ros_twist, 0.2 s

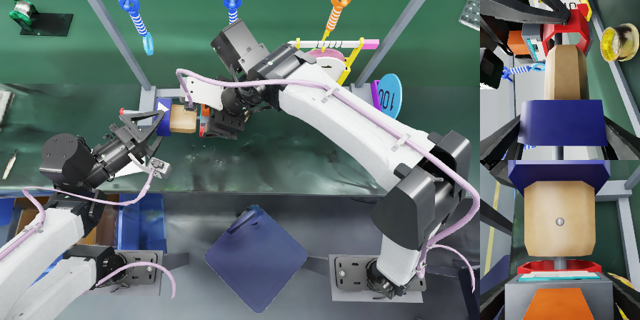R 317 85 176, -2 61 -79, 100 0 -2, 65. L 301 185 191, 71 -69 -14, -2 18 -98, 60. Camera 55 3 715, 30 2 -95, 2 -100 -2

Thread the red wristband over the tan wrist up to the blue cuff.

right_twist: {linear: {x: 0.003, y: 0.013, z: 0.005}, angular: {x: 0.03, y: 0.02, z: 0.00}}
right_gripper: {position: 0.064}
left_twist: {linear: {x: 0.000, y: 0.000, z: 0.000}, angular: {x: 0.00, y: 0.00, z: 0.00}}
left_gripper: {position: 0.020}
